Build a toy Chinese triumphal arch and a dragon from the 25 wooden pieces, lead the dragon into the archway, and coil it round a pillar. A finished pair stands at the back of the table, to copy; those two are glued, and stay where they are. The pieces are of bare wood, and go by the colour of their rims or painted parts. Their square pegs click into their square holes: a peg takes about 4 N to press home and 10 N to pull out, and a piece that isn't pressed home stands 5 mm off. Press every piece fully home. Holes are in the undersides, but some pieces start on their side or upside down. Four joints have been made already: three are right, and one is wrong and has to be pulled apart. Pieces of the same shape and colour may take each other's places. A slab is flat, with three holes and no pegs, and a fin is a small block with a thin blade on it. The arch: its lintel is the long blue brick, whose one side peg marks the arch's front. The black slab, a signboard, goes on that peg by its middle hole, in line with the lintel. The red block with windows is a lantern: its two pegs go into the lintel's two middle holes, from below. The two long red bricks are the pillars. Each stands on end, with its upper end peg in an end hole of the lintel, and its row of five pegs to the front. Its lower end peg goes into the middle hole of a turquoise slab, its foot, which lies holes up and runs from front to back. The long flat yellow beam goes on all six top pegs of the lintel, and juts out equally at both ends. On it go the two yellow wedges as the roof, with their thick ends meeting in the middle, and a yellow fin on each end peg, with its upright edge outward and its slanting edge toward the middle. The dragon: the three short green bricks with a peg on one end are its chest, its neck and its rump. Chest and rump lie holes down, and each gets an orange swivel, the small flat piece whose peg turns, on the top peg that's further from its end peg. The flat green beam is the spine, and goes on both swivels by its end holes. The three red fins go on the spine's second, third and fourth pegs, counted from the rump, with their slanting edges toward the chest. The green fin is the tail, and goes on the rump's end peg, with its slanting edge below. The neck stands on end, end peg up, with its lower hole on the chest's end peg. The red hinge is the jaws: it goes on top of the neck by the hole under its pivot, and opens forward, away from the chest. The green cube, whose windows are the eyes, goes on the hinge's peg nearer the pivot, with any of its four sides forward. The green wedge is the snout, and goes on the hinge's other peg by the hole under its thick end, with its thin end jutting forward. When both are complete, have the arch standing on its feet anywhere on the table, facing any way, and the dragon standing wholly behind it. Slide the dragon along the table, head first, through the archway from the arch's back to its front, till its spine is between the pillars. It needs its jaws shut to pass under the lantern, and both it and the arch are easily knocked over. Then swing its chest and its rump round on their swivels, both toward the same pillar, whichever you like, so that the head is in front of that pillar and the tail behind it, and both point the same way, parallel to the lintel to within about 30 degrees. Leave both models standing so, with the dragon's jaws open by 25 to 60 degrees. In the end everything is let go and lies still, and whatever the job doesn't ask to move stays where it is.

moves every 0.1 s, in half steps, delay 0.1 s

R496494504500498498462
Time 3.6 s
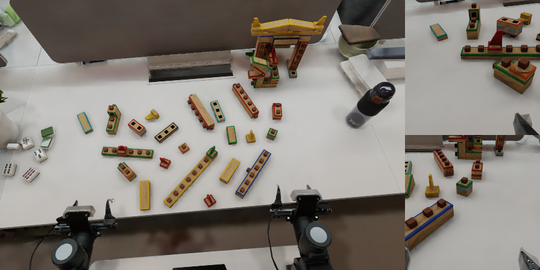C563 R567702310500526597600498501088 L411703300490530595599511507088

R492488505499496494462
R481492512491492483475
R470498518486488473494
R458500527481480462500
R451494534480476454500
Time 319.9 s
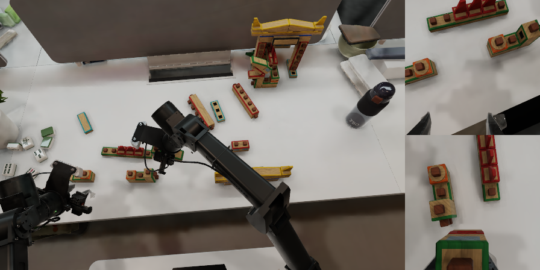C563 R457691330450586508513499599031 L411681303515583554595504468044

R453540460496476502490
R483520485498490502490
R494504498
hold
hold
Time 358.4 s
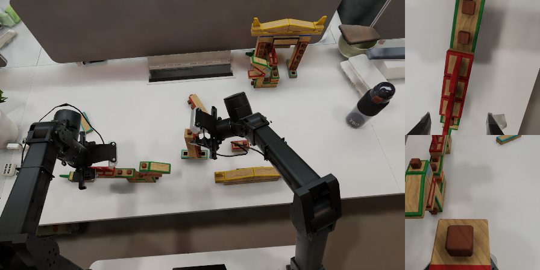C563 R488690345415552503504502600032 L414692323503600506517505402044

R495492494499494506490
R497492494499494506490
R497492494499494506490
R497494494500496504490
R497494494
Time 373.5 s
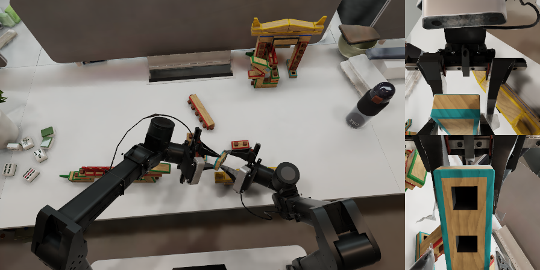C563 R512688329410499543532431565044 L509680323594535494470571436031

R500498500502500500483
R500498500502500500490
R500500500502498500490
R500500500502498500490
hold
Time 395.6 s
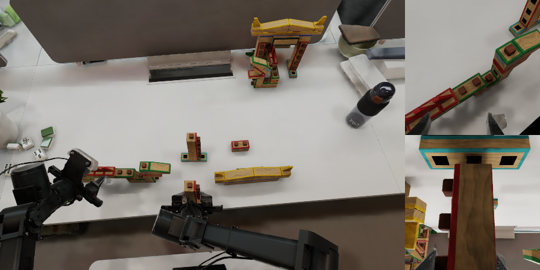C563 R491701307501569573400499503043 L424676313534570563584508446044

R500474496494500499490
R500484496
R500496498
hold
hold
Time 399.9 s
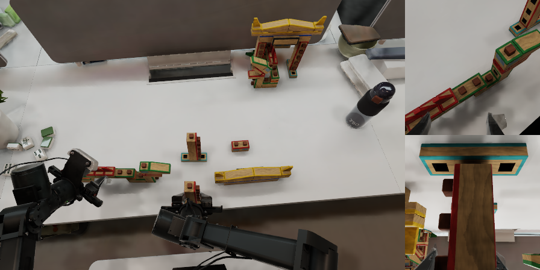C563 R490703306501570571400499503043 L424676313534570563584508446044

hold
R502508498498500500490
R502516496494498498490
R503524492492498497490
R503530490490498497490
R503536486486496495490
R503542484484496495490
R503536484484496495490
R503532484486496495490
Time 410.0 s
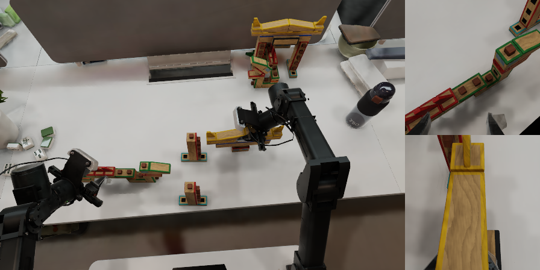C563 R527700353430571494494502600031 L424676313534570563584508446044

R492480501503500506490
R492480501503500506490
R492482501503500506490
R492480501503500506490
R492482499501500506490
R492480499501500506490
R492480499501500506490
R492480499501500506490
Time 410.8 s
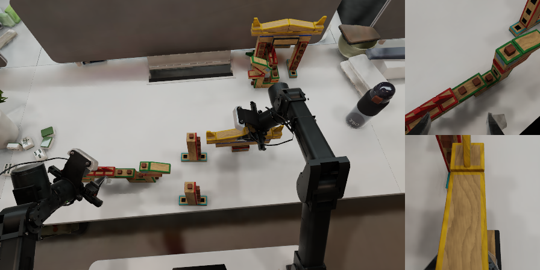C563 R527700353430571494494502600031 L424676313534570563584508446044

R492482499503500506490
R492482499503500506490
R492482501503500506490
R492478501503500506490
R492478501503500506490
R490488501503500506490
R490500501503498506490
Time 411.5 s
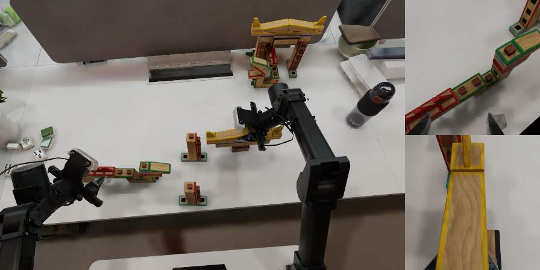C563 R527701353430571495494502600031 L424676313534570563584508446044

R490500501503498506490
R490496501503500506490
R490496501501500506490
R490494501501498506490
R492492501503498506490
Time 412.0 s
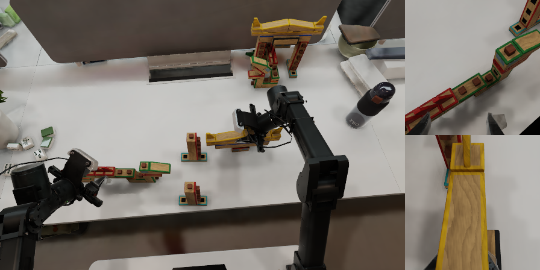C563 R526703353430571494494502600031 L424676313534570563584508446044

R492496501503500506490
R496512500500500502490
R502522498498500498490
R506528497497500494490
R510538495495500488490
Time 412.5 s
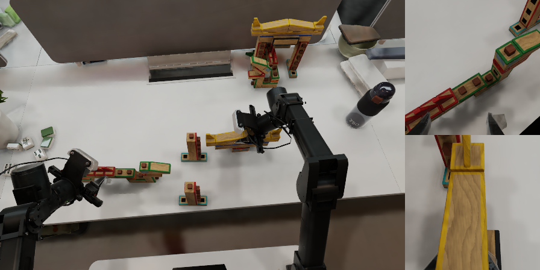C563 R526705354429570495494501600031 L424676313534570563584508446044

R512542495493500485490
R515544493493500483490
R515538493493500485490
R515538493493500483490
R508520495497500490490
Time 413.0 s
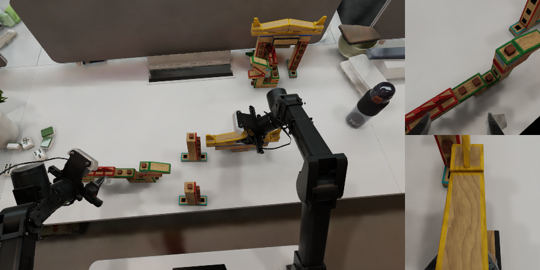C563 R526706354429570494494502600031 L424676313534570563584508446044

R502504498500498496490
R498496498502498498490
R494488499502498500490
R494490499
R496490500
R496490500
R496490500
R496490500
R496490500
R496490500
R496490500
R496490500
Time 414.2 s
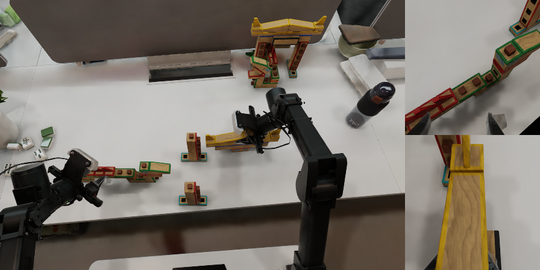C563 R526706353430571494494502600031 L424676313534570563584508446044

R496492500
R496492502
R498494502
R498494502
R498494500
R498494500
R498496500
R498494500
R498494500
R498496500
R498496500
R498494500
R496492500501500506490
R496490500501500508490
R496488500501500508490
R494488499501500508490
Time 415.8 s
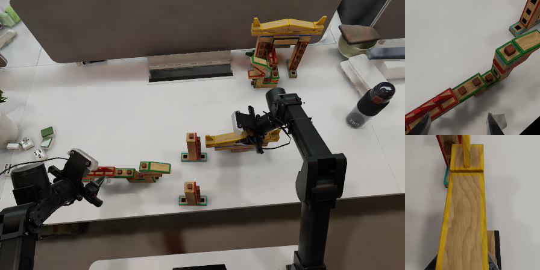C563 R526706353429570494493502600031 L424676313534570563584508446044

R496490500501500506490
R496490500501500506490
R496490502501500506490
R494490501501500506490
R494490499
R496490502
R496490502
R496490500
R496490500
R496490502
R496490502
R500458502499500506490 L514502505498516498500
R504428502496502506490 L525506510494532498500
R504404498496502506490 L551510518493560489500
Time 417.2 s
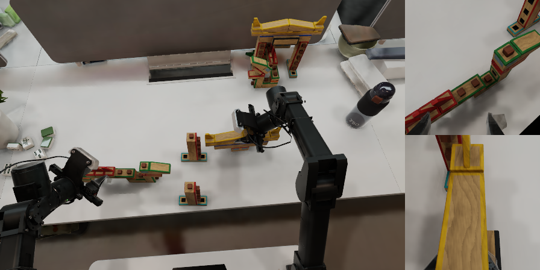C563 R526702354428570494493501600031 L425676315537571560581507442044

R501400492494502505490 L568510522491580483500
R491410485487512491490 L582510523498590472500
R482422480480524476490 L587508521503590464500
R476450476477542460490 L592504522512582451500
R476470474476554452490 L596502524517572441500
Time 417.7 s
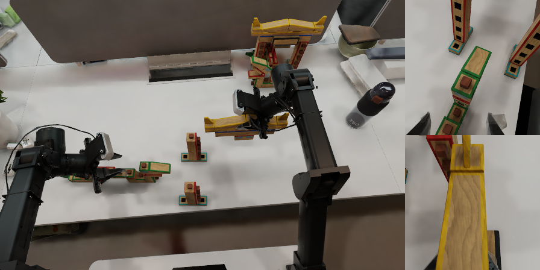C563 R525680353435576497503506600031 L441680323576561522533493406044

R481476482486568453490 L586498523519554439500
R483470487498576458490 L577494520521538442500
R483470493509582467490 L543488510513518461500
R482466498518582475490 L518486502506506480500
R484466503527584486490 L502484498501500492500
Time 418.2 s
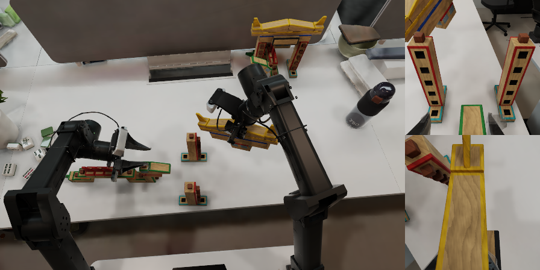C563 R516672345469593519557502582031 L457682329596527498497502400044

R485464507533586495490 L500490496
R485462509540584505490 L500492496
R485460511543584512490 L500492496
R485456513546582522490 L500492498
R485454513548578528490 L500494498
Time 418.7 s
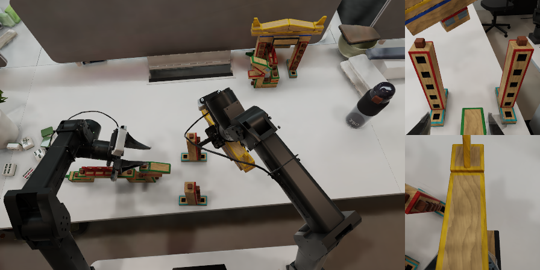C563 R511668342488587549591490541031 L457681328596527498497502400044

R472454504548570530490 L500494498
R456454492546564530490 L500494498
R438464477532542521490 L500494496
R430474468521526512490 L500494496
R440484473514516503490 L500496498
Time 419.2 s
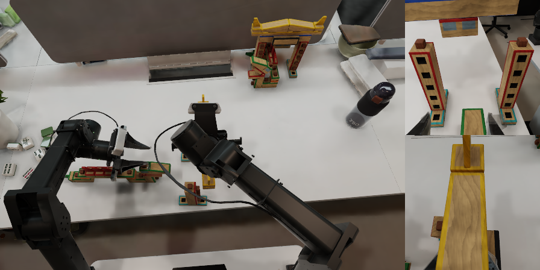C563 R497662335496572570600502504031 L457681328596526498497502400044

R452486476512514499490 L500496498
R482482496514512499490 L500494498
R507482513514512497490 L500494498
R514480519514512497490 L500496498
R514480521516512497490 L500496498
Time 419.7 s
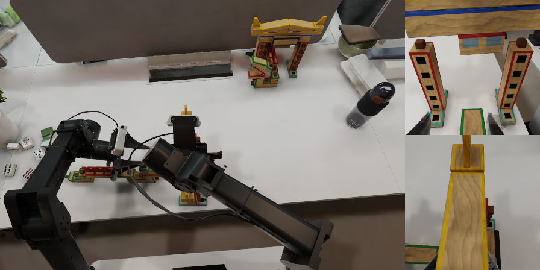C563 R487663328496572569600503502031 L457681328596526498497501400044

R512482521516510499490 L500496498
R510484521514510499490 L500496498
R510480521514510499490 L500496498
R510478519514508499490
R510482519514508499490
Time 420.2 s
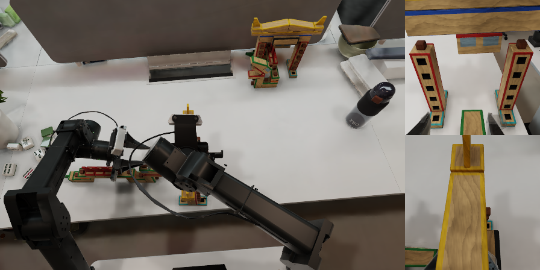C563 R488662328498572570600503501031 L457680328597525498498501400044

R508484519514508499490
R508482519514508499490
R508480519514508501490
R508480519514510499490
R508480519514508499490
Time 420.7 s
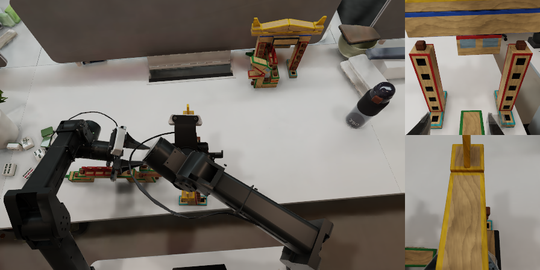C563 R488663328498572570600502501031 L457680328597525498498500400044

R510480519514508499490
R508482519514508499490
R508482519514508499490
R510486525516512497490
R511490531520514496490
R511494531518514496490
R510494527516512497490
